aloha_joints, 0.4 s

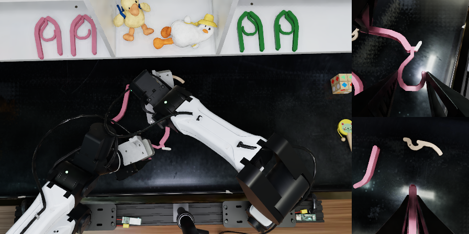R joints 46 105 73 -42 10 34, 299 9 83, 31 6 -95, 16 -99 -1, 11. L joints -29 53 22 -22 26 31, 169 67 84, 24 -65 -72, -94 -35 0, 46. Camera 67 -9 891, 24 -2 -97, -2 -100 1
[-0.513, 0.928, 0.386, -0.390, 0.455, 0.541, 0.50, 0.803, 1.827, 1.269, -0.731, 0.183, 0.602, 0.12]

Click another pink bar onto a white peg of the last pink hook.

[-0.503, 0.923, 0.388, -0.399, 0.464, 0.543, 0.00, 0.823, 1.776, 1.303, -0.819, 0.194, 0.636, 0.43]
